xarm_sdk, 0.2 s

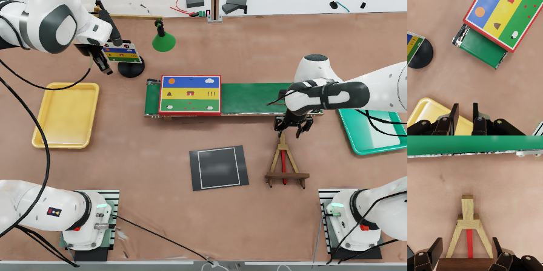R 282 -293 85, -42 2 -91, -6 -100 0, 71. L 458 386 330, 0 -1 -100, -87 -50 0, 23. Camera -39 29 1042, 32 3 -95, -1 -100 -3
right.set_servo_cartesian([282.4, -293.2, 85.0, -179.9, 24.7, -3.2])
right.set_gripper_position(678)
left.set_servo_cartesian([458.0, 385.7, 329.9, 180.0, -0.3, -59.9])
left.set_gripper_position(220)

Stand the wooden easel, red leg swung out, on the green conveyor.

right.set_servo_cartesian([287.2, -289.9, 54.5, -180.0, 25.1, -2.2])
right.set_gripper_position(466)
left.set_servo_cartesian([457.8, 385.6, 329.9, 179.9, -0.3, -60.0])
left.set_gripper_position(216)
